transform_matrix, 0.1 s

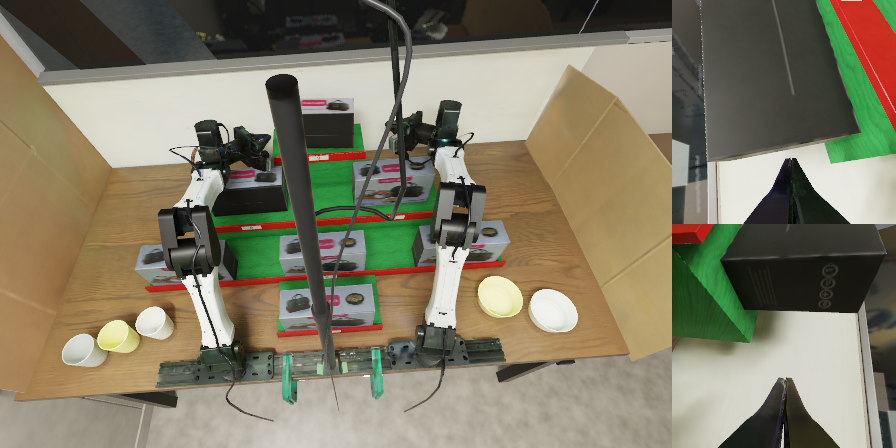R 611 -216 267, 60 78 -16, 11 12 99, 0. L 588 149 270, 66 -72 -21, -11 18 -98, 0. Camera -188 -26 972, 54 -1 -84, -6 -100 -3
right matrix: -0.789 0.111 0.605 0.611 0.615 0.121 0.780 -0.216 0.014 0.986 -0.163 0.267; gripper: 0.000
left matrix: -0.741 -0.110 0.662 0.588 -0.670 0.181 -0.720 0.149 -0.041 -0.977 -0.208 0.270; gripper: 0.000

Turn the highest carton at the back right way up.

right matrix: -0.770 0.115 0.627 0.623 0.637 0.125 0.760 -0.208 0.009 0.986 -0.169 0.250
left matrix: -0.733 -0.078 0.676 0.608 -0.677 0.175 -0.714 0.178 -0.063 -0.981 -0.181 0.262
